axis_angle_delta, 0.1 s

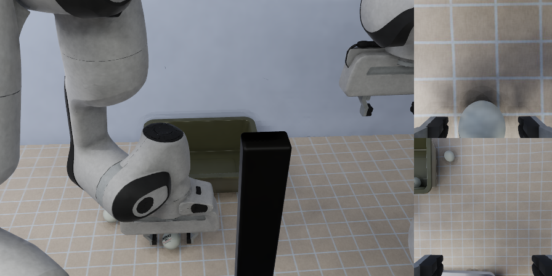R 323 -296 326, -3 0 -100, 1 -100 0, 78. L 294 108 27, -1 1 -100, 0 -100 -1, 64. Camera -244 59 706, 79 -4 -61, -5 -100 0

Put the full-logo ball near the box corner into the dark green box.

left position: 0.1 0.2 -0.4; rotation: -0.02 -1.00 0.06 0.4; gripper: 4.0
